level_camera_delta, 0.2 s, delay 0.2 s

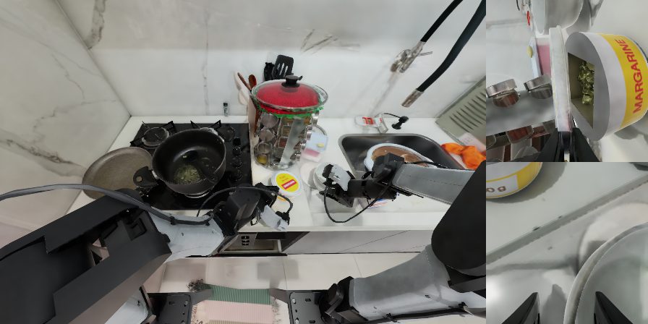R 304 522 273, -47 78 40, 48 -16 86, 36. L 110 470 240, 71 33 62, -25 94 -21, 7. Camera 554, 1 80 60, 100 -1 0

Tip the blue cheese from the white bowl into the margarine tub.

R508459490501500499501 L504508507506500494493
